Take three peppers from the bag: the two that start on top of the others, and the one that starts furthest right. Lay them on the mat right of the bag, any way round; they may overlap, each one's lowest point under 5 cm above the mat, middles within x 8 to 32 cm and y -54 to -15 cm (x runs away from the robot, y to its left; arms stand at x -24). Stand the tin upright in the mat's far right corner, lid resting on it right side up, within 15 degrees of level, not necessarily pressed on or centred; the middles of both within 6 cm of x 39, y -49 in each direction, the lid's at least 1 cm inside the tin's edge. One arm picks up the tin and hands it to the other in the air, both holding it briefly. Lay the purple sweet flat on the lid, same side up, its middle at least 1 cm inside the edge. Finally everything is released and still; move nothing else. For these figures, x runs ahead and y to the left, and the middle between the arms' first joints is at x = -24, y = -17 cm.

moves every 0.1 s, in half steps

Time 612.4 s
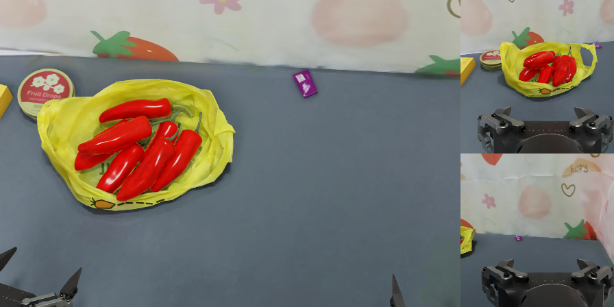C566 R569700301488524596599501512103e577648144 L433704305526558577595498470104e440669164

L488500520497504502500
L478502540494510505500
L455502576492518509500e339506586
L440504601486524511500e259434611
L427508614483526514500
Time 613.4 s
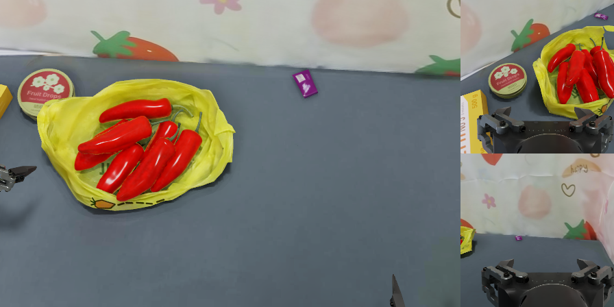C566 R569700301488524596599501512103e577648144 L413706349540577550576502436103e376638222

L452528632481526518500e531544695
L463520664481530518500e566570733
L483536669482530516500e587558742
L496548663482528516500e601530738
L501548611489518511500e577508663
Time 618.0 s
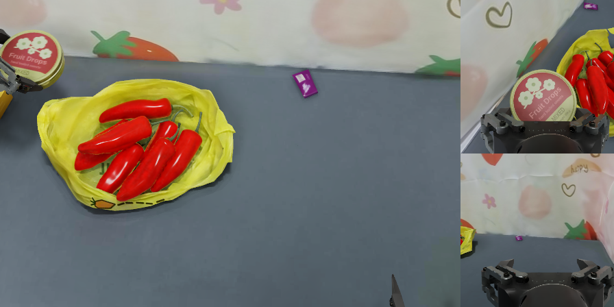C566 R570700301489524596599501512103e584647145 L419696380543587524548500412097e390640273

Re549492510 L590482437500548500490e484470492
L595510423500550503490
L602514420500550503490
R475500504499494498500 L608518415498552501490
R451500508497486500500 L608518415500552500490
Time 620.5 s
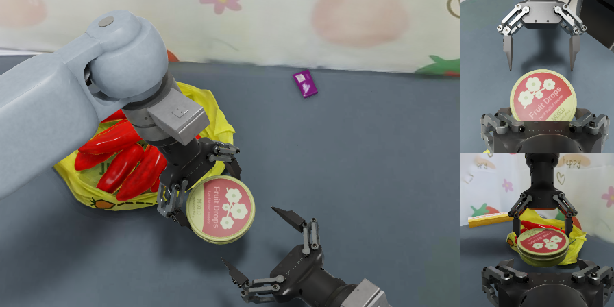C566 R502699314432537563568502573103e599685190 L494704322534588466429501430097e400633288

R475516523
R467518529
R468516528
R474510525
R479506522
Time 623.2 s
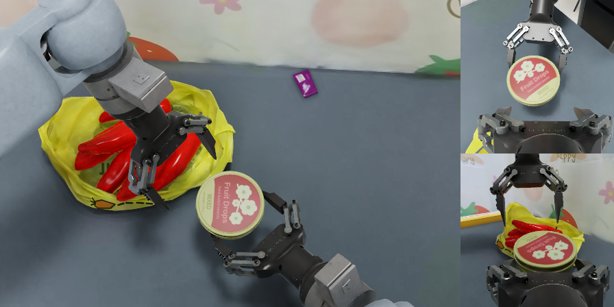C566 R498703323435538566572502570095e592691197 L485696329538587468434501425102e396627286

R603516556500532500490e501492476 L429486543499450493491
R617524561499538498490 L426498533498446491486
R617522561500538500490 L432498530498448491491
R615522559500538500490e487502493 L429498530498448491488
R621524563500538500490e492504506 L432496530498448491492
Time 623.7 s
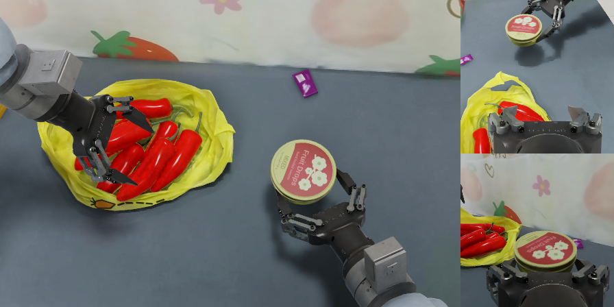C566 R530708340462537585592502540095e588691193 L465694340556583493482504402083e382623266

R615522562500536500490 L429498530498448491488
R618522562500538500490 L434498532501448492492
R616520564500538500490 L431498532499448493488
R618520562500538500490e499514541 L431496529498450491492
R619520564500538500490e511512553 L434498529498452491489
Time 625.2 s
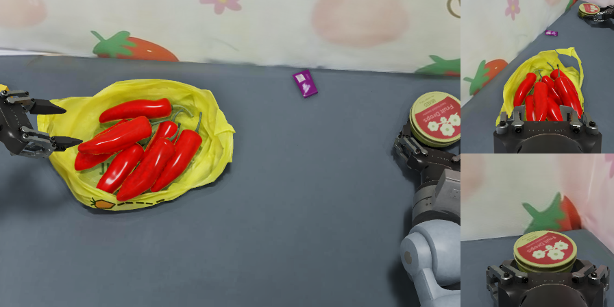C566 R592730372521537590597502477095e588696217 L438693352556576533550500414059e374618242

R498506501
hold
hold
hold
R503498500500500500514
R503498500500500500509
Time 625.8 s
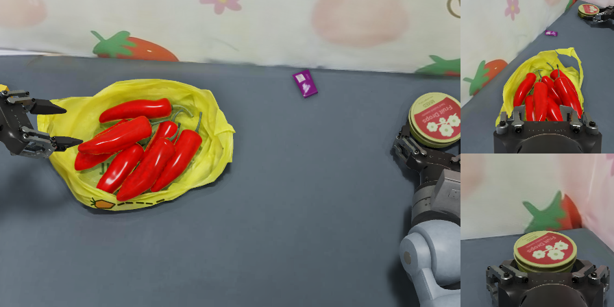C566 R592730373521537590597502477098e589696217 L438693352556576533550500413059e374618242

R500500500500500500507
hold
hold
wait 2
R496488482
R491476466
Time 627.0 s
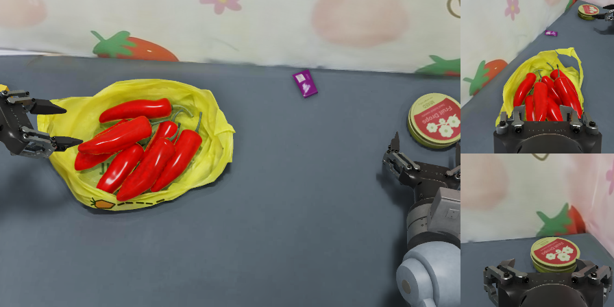C566 R581720363515538591599501483099e592694210 L438693352556576533550500413059e374618242

R390494548496474501490
R381494558494472499484
R382498557494470499489e512500583
R382498557497470500484e514496586
R388500558496472498489
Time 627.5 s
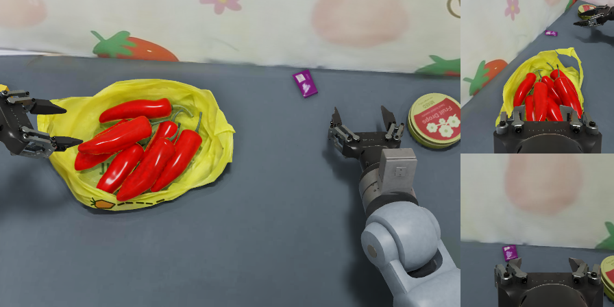C566 R555719376494541591600501506079e593695226 L438693352556576533550500413059e374618242

R398518558494476499489
R413532561497482500494
R451540544497492500500e497490561
R475538530e506490543
R497522515
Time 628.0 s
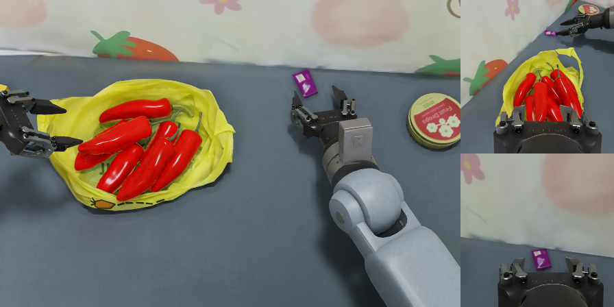C566 R537726388483544588598502518069e590693243 L438693352556576533550500413059e374618242

R501510504
hold
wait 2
R494508512
R489514524
R487520528
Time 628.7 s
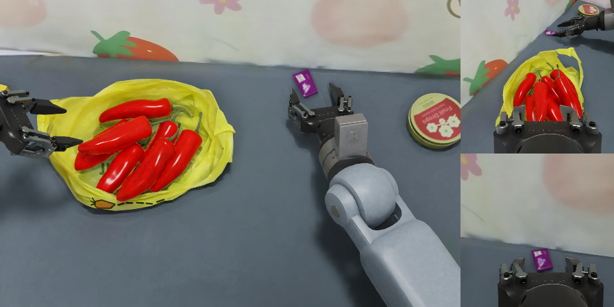C566 R536728391483544588598502518069e589693245 L438693352556576533550500413059e374618242

R489522529e499490534
R493520521e508488529
R500516513
R504512505502500499460
R502506499500500500460
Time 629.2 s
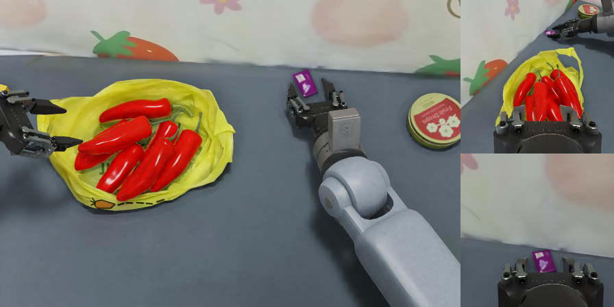C566 R534731396483543589598502518049e589691251 L438693352556576533550500413059e374618242

R500504497499500498460
R500506497499500498476
R500506497499500498485
R500506497499500498486
R500506497499500498486
R501488494
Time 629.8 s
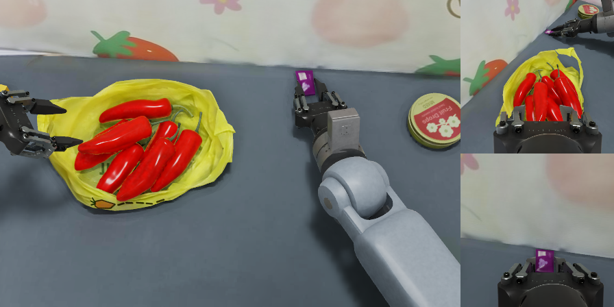C566 R534731395483543588598501518031e589691251 L438693352556576533550500413059e374618242

R501472489
R503460490
R503452495e528490503
R502468499e523490507
R498480504
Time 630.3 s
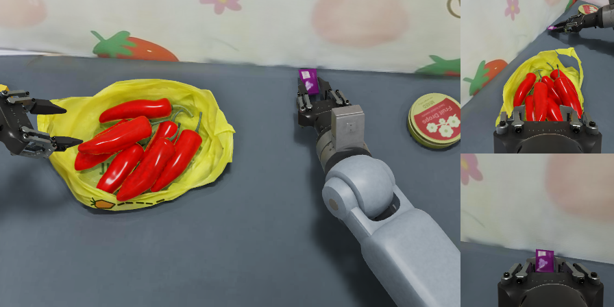C566 R535725393483544588598501518031e593690250 L438693352556576533550500413059e374618242

R497490502
R500492503
R500492503
R500492503
R500492503
R500494503
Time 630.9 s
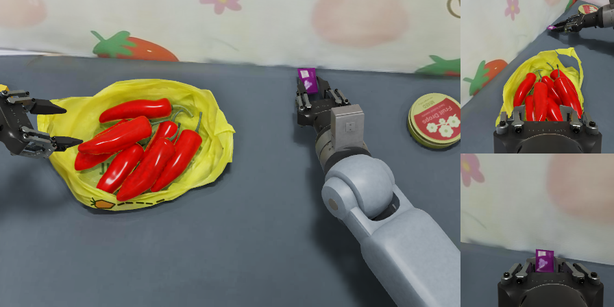C566 R534725393483544588598501518031e593690250 L438693352556576533550500413059e374618242

hold
hold
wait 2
R522490493500508500490
R543480487500518500490
R580468473498534501490
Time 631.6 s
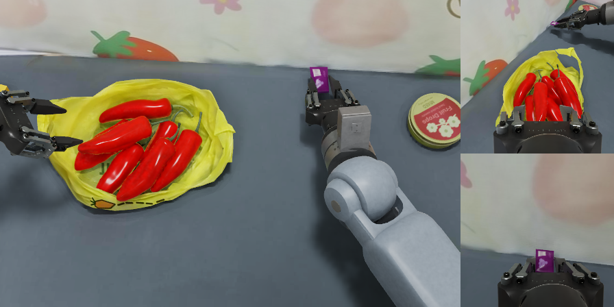C566 R542722391493544590600501508031e592691248 L438693352556576533550500413059e374618242

R604460461500544503490e495514461
R616468457501548502490e496512462
R623480456501550502490
R624494453501550502490
R624502453501550502490
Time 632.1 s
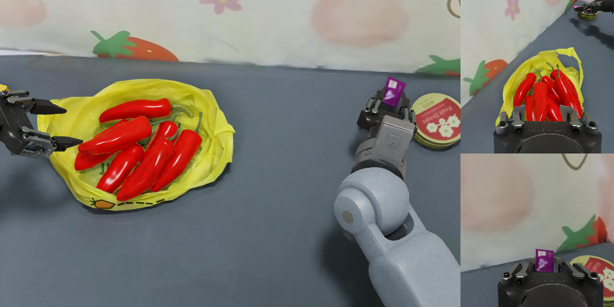C566 R570716381528543586595502468031e589694240 L438693352556576533550500413059e374618242

R616508457498548501490e489504496
R606508463498546501490e492500509
R568518480499526498490
R533534490500510500490
R513536494
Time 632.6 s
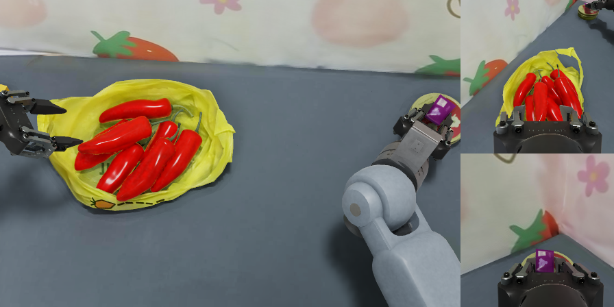C566 R592720373553544573580502441031e587695239 L438693352556576533550500413059e374618242

R508532497
R502516499e514496502
R499508498e512496503
hold
hold
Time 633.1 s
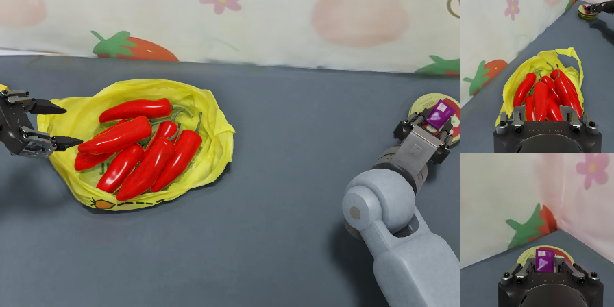C566 R592723373553544573580502440031e588695239 L438693352556576533550500413059e374618242

hold
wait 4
R500500500500500500524 L509520505498500504500
R500500500500500500524 L519540511497500505500
R500498500500500500519 L532570515493500508500
R500498500500500500506 L535592521491498512500
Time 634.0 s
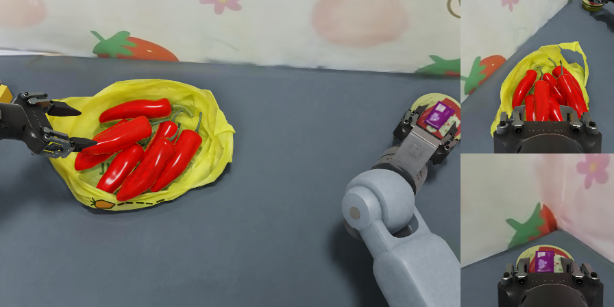C566 R592723373553544573580502440052e588695239 L442700355553578532550501414059e375621247

R499482498e514494504 L532578515492498509500
R498464497e515494506 L519554508495498507500
R489438489506498495500 L499524506
R479428476511498491500 L500510500
R479444473509498493500 L494502499
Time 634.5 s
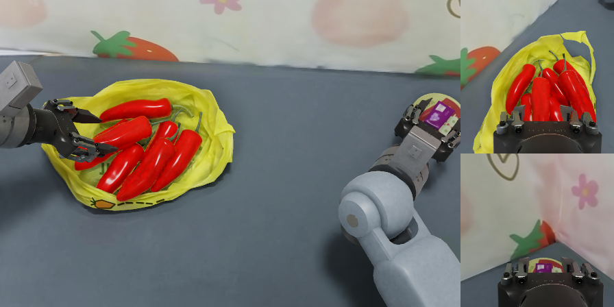C566 R591712371554539574580501441053e591694238 L447712357549582529551500414059e378625255

R484464482508500497500 L494502499
R495482491e489506489 L496502501
R496496495e488506491 L496502501
L497502500
hold
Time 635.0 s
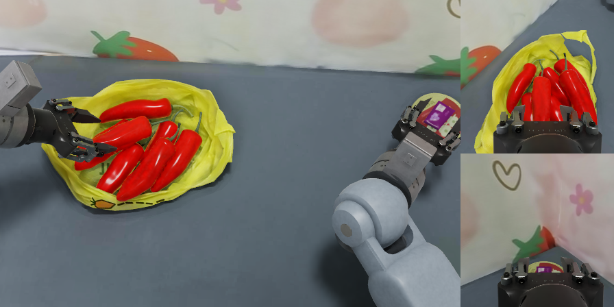C566 R588708368555536575580502441053e589695235 L447712357549582529551500414059e378625255

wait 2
R499502498e501500494
R495510491502496503500e498504478
R490522480503492508500e496506452
R489534463503490510500e493508429
R486536453507488512500e491506411
R487534441509486511500e489500392
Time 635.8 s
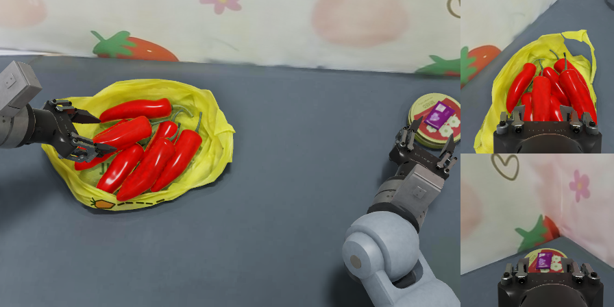C566 R586713363546536581585509447053e588696223 L447712357549582529551500414059e378625255

R490528429509486511500e486492379
R492518419510484510500e484482367
R495506412511482507500e484468360
R497496403510482503500e483454358
R498482400512480499500e483440358
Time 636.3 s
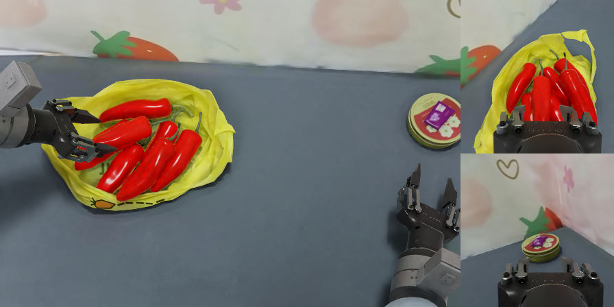C566 R583716343530530591591519464053e584690190 L447712357549582529551500414059e378625255

R492472397511476494500e482426361
R490466396507476489500e483416371
R484460398504474489500e482408384
R476458405503472488500e485402397
R474460411500472484500e488402413
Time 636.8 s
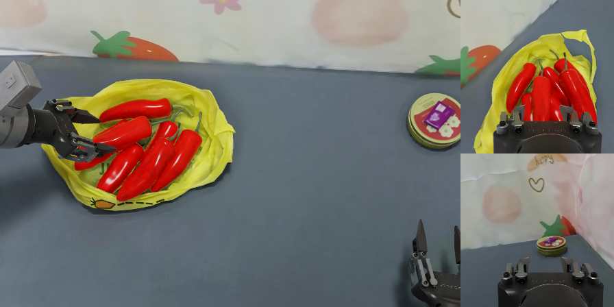C566 R577707316506522597599511491053e579667157 L447712357549582529551500414059e378625255

R467466419499472486500e489408427
R468468431497474487500e490416442
R471476441497478490500e492430458
R478482459498484491500e495446471
R486492476498492494500e496470485
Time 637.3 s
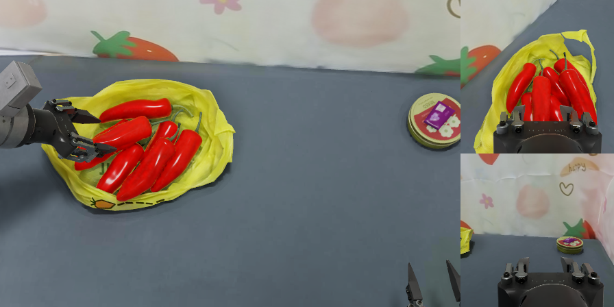C566 R570701301489524596599501511053e577650145 L447712357549582529551500414059e378625255

R495494491e498488494
R499496498
hold
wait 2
L505512503
L510524510500502500500
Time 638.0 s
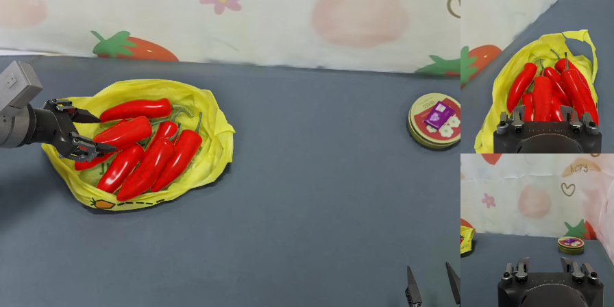C566 R569700301489524596599501511053e577648144 L447713358549582529551500414059e378625256

L517532509
L515530509
L513526507
L513522507
L508514504500500500461
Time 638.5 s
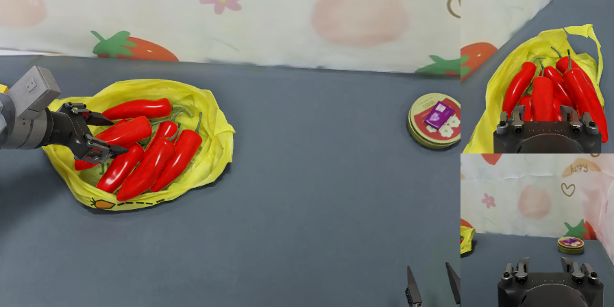C566 R569700301489524596599501511053e577648144 L451719360549582529550500414059e380628260

L504506502500500500461
L501500502500500500472
L501500502500500500485
L501500502500500500486
L501500502500500500486
L496480498
L489462493
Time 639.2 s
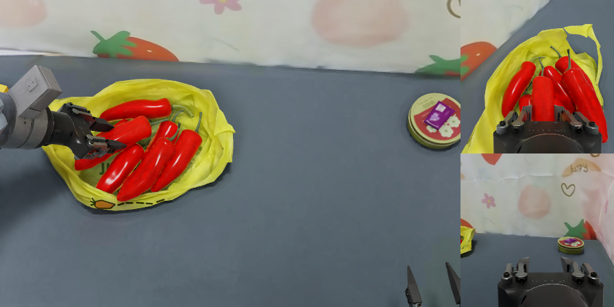C566 R569700301489524596599501511053e577648144 L450718359549583528550500414035e380628260

L488452494
L492454496
L496472498
L498488501
hold
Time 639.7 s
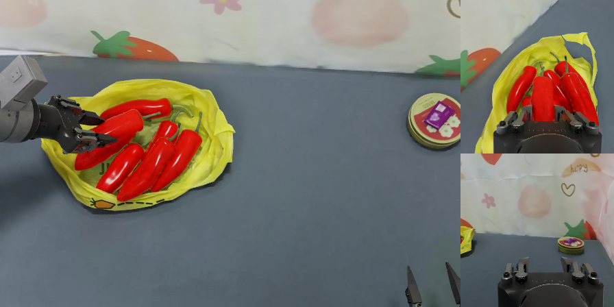C566 R569700301489524596599501511053e577648144 L448712359549582529550500414035e378626257

hold
L520488490
L538478480502502499490
L577462462503504495490
L600454449503502495490
L625466439502506496490
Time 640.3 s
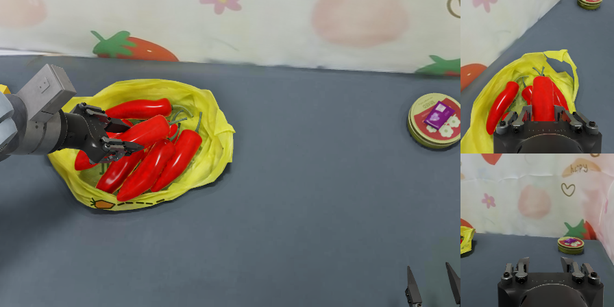C566 R569700301489524596599501511053e577648144 L463705351550581530551501414035e378625256

L631484440502506496490
L636506444501506494490
L633520446501506494490
L628530450502506496490
L628530450502504496490
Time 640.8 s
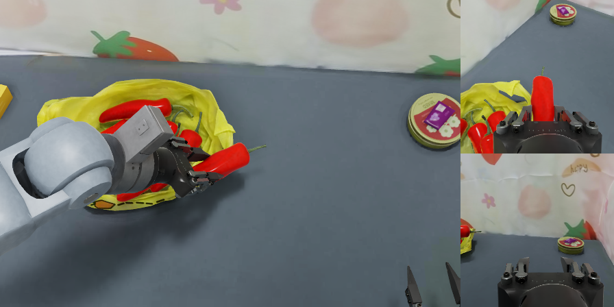C566 R569700301489524596599501511053e577648144 L496708340554579531548501413035e384632266

L629532447501504494490
L627534448501504494490
L626536449e565550566
L626538449500504497490e572550566
L620542452502506496490
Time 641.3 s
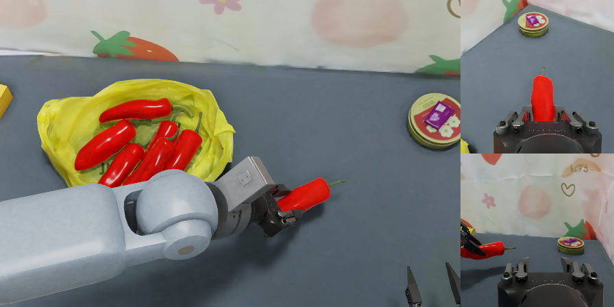C566 R569700301489524596599501511053e577648144 L528717328557576531546501411035e399644282

L612548455
L584546464500502497490
L563536473e550518532
L525536490e528492529
L510528497
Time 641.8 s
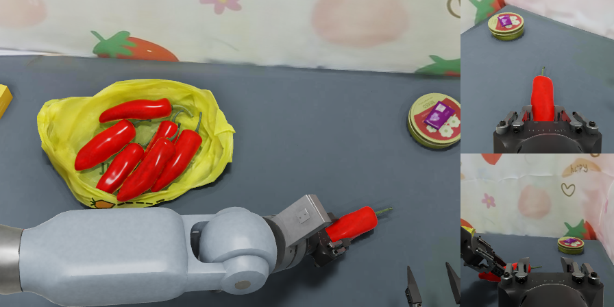C566 R569700301489524596599501511053e577648144 L545726321560575530545500411035e413652290

L498518504
L501506502e503492508
Le501490507
hold
hold
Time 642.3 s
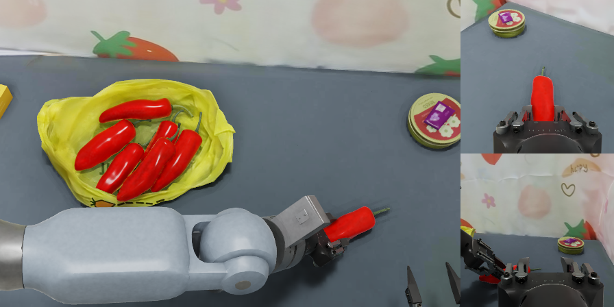C566 R569700301489524596599501511053e577648144 L545728322559575530545501411035e413651291

hold
L500498500500500500521
L500498500500500500521
L500498500500500500517e505470519
L500498500500500500505e507462525
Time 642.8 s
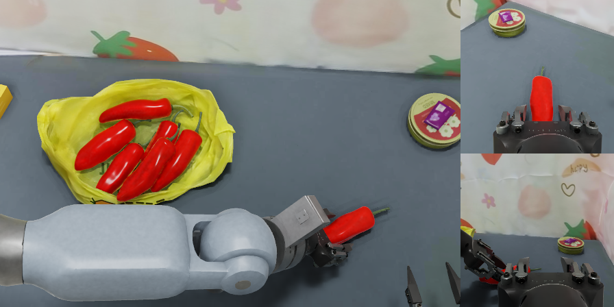C566 R569700301489524596599501511053e577648144 L545728321559575530545500411054e414649293

L490476497
L484458490
L460428491499498498500
L438410493500496497500e436414487
L405434509502488499500e419412462
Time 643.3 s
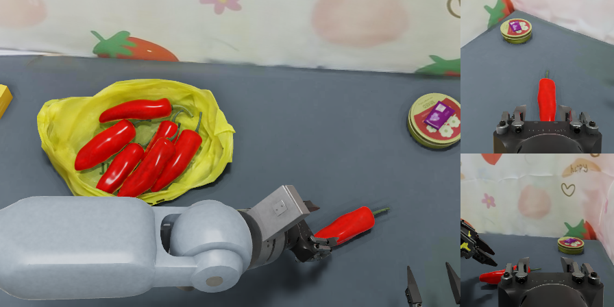C566 R569700301489524596599501511053e577648144 L534714321559575532547501412055e403638289

L384466518502484499500
L369490521499480498500
L373490526499480498500
L376490527499480498500
L374490531499480498500
